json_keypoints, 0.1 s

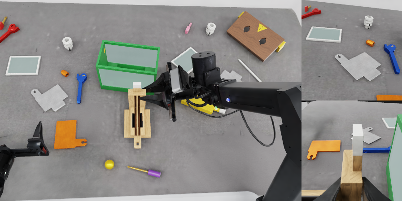R 332 -24 100, 1 96 -26, 100 -1 0, 18. L 236 291 118, 95 -6 -30, -3 -99 11, 113. Camera 1 4 704, 46 -7 -89, -4 -100 5
{"right": {"points": [330.3, -139.3, 131.9, 312.5, -23.4, 100.3, 350.5, -23.7, 100.4]}, "left": {"points": [121.3, 298.5, 154.0, 233.6, 224.8, 125.4, 237.4, 357.3, 110.2]}}

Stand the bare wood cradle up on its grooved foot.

{"right": {"points": [330.4, -139.4, 121.8, 321.6, -23.7, 89.6, 341.6, -23.9, 89.6]}}
